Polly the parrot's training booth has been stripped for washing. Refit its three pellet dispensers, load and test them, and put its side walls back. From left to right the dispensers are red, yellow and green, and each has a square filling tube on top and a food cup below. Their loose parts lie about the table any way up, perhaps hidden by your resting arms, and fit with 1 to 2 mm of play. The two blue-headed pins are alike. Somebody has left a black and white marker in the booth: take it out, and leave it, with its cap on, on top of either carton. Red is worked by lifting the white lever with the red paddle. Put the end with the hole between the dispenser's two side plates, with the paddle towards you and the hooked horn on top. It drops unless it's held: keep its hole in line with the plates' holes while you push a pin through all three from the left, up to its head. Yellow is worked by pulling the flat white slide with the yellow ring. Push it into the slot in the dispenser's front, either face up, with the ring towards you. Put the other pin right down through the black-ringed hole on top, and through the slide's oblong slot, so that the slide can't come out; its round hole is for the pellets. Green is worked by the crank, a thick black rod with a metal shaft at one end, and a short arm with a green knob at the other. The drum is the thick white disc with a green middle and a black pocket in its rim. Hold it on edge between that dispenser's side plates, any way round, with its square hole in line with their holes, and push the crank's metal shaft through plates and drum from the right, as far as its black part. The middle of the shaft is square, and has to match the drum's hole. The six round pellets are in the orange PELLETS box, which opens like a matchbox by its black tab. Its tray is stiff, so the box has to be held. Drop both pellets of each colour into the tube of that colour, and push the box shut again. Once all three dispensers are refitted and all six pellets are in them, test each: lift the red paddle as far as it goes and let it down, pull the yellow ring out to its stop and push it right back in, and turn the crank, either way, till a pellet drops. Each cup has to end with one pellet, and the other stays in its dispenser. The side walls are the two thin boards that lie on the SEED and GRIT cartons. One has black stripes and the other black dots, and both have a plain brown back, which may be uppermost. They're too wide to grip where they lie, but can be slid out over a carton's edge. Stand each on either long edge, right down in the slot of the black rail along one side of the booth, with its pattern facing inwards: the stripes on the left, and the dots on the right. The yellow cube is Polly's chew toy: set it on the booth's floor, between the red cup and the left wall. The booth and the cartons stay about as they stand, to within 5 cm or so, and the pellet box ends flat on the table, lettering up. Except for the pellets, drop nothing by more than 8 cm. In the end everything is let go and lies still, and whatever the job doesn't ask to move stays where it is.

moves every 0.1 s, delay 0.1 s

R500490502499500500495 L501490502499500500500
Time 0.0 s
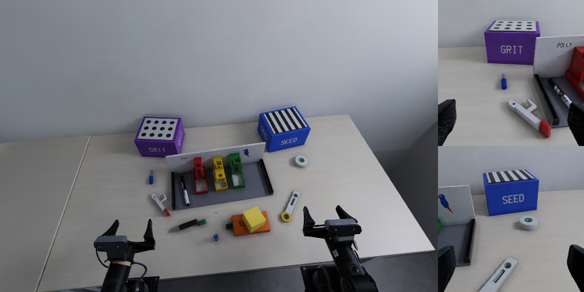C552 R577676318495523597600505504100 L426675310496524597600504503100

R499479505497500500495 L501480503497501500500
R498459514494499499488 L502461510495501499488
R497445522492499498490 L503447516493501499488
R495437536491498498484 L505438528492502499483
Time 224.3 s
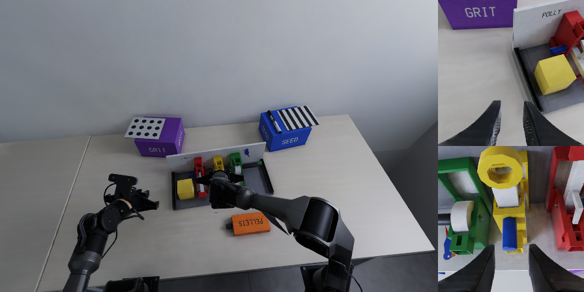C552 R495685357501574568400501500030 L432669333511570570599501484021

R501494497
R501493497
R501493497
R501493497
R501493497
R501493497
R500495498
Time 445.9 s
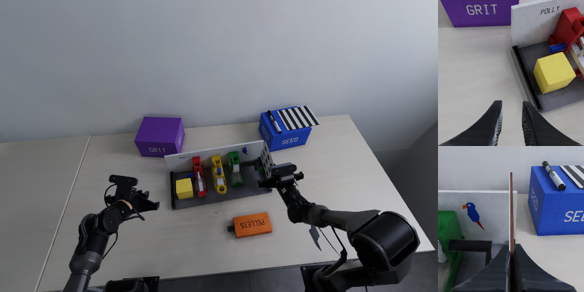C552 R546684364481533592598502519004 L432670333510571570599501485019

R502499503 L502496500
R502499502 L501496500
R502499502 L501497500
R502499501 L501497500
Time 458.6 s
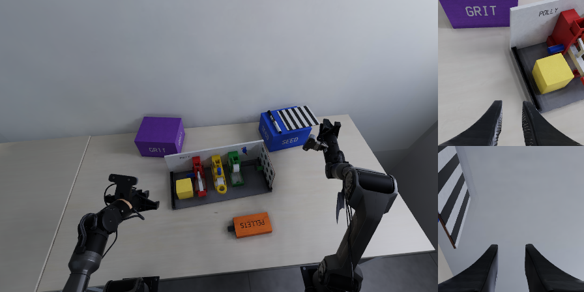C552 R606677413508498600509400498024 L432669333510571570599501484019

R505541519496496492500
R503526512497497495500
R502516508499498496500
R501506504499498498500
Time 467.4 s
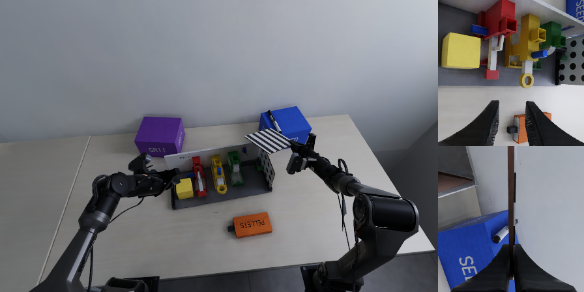C552 R561672380454526585520410538004 L463661339551574544574436523026

R440499443486483512497 L555487504475489467500
R443499445487484511497 L553487504476490468500
R446499448487484510497 L551487504476490469500
R456500457489487508497 L542489504480491474500
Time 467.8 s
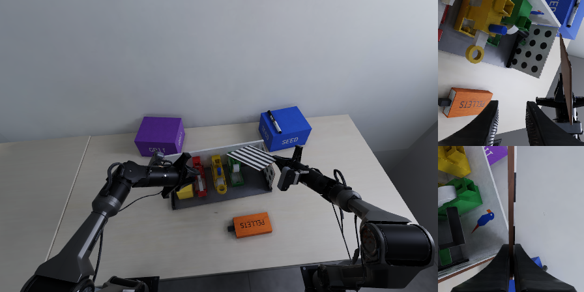C552 R541670361435530570521419554004 L479657341571561534543423548026

R465501465491490507497 L534491505484492478500
R477502476493493505497 L523494505489494485500
R485503484495496503497 L516498503492496491500
R493503492497498502497 L509502501495498496500
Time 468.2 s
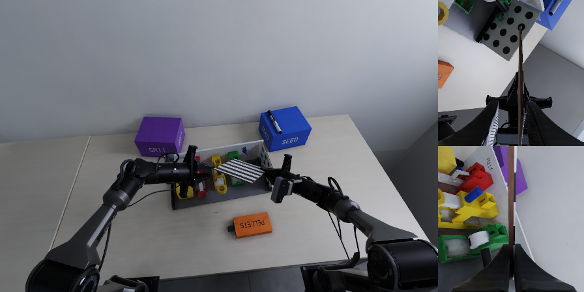C552 R532669351426530560520424562004 L488654342580550533523424560026

R497503497 L505504501497499498500
R500503500 L502504501
R500503500 L502505501
R500503500 L502505500
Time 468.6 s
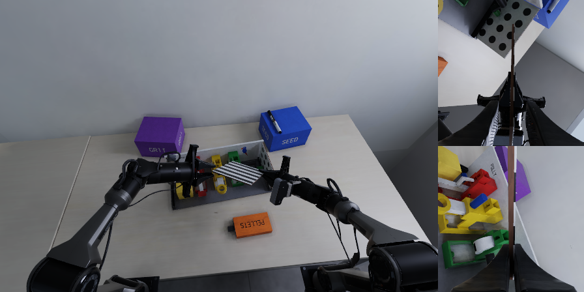C552 R531669350426530560520425563004 L489653342581549533521424561026

R500503500 L501506500
R500503500 L501506500
R500503500 L501506500
R500502500 L501506500
L501506500
L501505500
L501504500
L501503499
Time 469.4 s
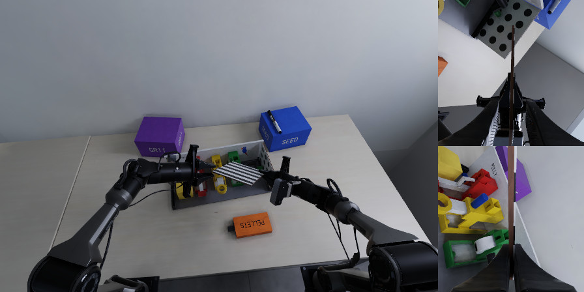C552 R531670350426531560520425563004 L489654343581549533521424562026

L501502499
L501502499
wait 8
L507504503
L514508505501500500500
L514508506
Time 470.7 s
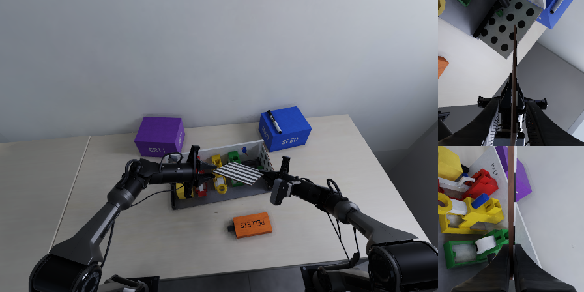C552 R531670350426531560520425563004 L491656343581549532521425562026

L513506506
L511505505501499500500
L510504504
L508502504
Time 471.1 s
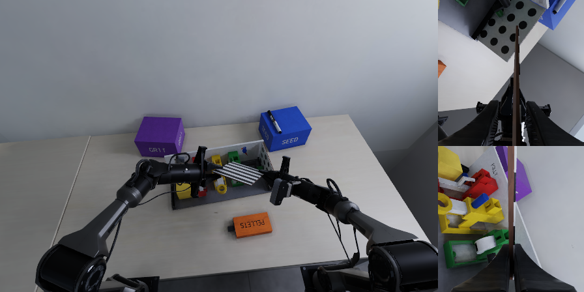C552 R531670350426531560520425563004 L495659344580550533521425562026

L507502504
L507501504
L506500504
L505499504
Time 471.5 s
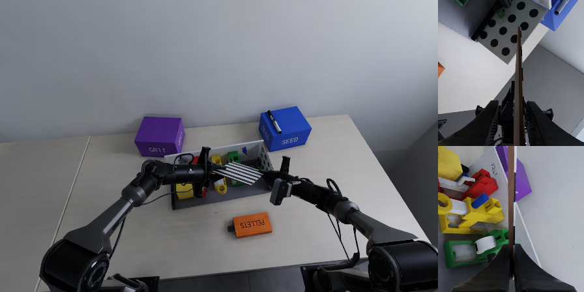C552 R531670350426531560520425563004 L497661345580550533521425563026

L505497504
L504496503
L503495503
L501494502
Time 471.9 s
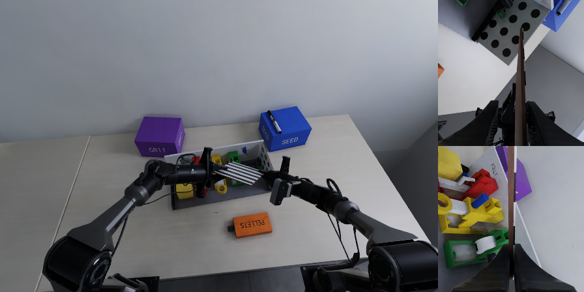C552 R531670350426531560520425563004 L498662346580550533521425563026

L501494502
L501494502
L501494502
L501494502
L501494502
L501495502
L500497501
hold
